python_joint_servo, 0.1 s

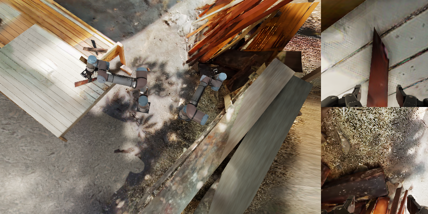R joints -110 -66 -106 -71 98 -15, 365 -511 84, 47 -1 -88, 3 100 0, 88. L joints 10 -92 -63 -92 100 -17, -18 849 218, -24 34 -91, -86 -50 4, 61. Camera -804 84 1822, 37 -1 -93, 16 -98 8
right.servo_j([-1.914, -1.145, -1.855, -1.248, 1.718, -0.266])
right.gripper.move(0.088)
left.servo_j([0.179, -1.601, -1.107, -1.614, 1.749, -0.289])
left.gripper.move(0.061)

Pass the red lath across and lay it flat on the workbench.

left.servo_j([0.180, -1.584, -1.164, -1.572, 1.747, -0.287])
left.gripper.move(0.062)
